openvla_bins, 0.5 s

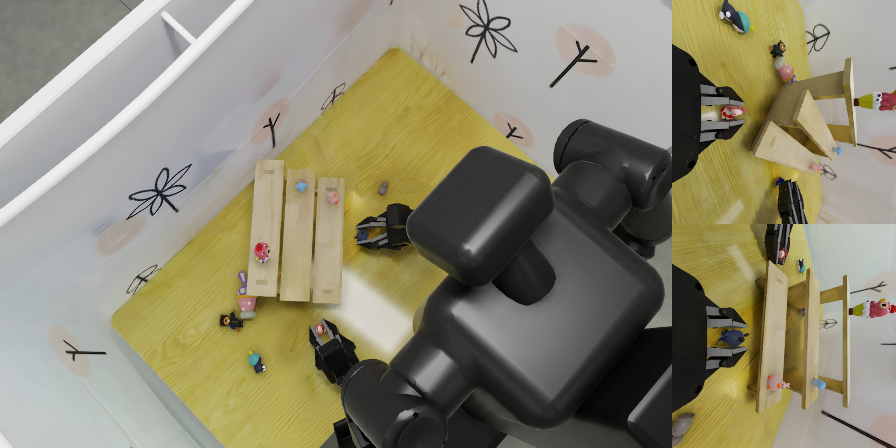R 65 25 1339, -83 17 54, -5 -97 22, 30. L -34 237 1306, -42 -57 71, 86 -50 11, 23. Camera 1349, 0 -22 -98

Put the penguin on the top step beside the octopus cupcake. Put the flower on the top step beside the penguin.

128 128 127 128 128 128 56 128 128 128 128 128 128 38
